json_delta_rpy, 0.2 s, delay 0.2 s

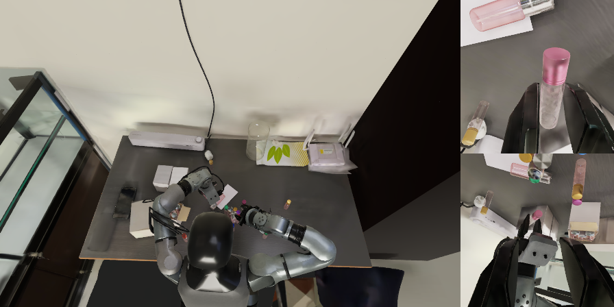R 232 -61 201, 47 52 -72, -85 48 -21, 32. L 351 96 99, 9 9 -99, -63 78 1, 18. Camera -114 -42 1103, 56 3 -83, 7 -100 1

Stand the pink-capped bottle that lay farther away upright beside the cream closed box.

{"left": {"position": {"x": -2.7, "y": -2.0, "z": -0.8}, "rotation": {"roll": -2.0, "pitch": 0.4, "yaw": -0.7}, "grip": 0.06}}
